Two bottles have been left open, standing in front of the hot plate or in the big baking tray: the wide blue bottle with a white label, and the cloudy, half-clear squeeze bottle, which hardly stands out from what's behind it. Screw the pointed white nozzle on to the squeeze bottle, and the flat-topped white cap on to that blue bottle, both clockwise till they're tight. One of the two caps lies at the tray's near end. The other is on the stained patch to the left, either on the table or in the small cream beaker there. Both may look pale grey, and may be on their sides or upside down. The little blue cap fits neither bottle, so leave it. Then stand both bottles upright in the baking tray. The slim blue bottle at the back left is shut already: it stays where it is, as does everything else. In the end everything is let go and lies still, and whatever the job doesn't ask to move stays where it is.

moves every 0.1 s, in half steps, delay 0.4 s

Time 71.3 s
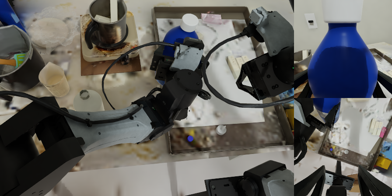C564 R559595309489594533589495545058 L532618346514507599599508485086

L529540513508516483500
L519532508510512481500
L515516508515510475500
L513500507517508472500
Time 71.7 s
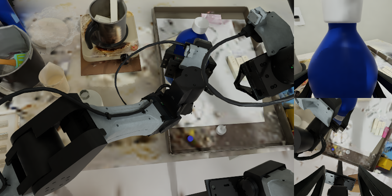C564 R558596309487594531589497545058 L540626351522509597597508477086

L513486507517508470500
L511488507517508474500
L511494507515508475500
L510494505512508477500
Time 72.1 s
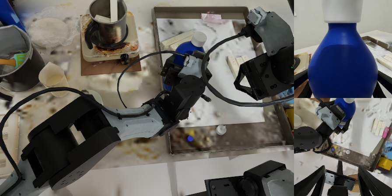C564 R558596309487594531589497546058 L541639351524513596596512474086

L510498505510508479500
L510504505510508481500
L510510505510508483500
L510514505510508483500
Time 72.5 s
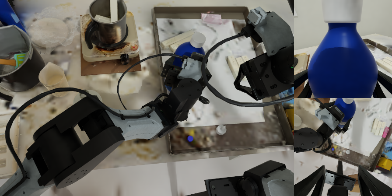C564 R558596309487594531589497546058 L542639352525509597596508475086

L510516505508508485500
L508514503505508486500
L508514503505508488500
L508514503505508488500
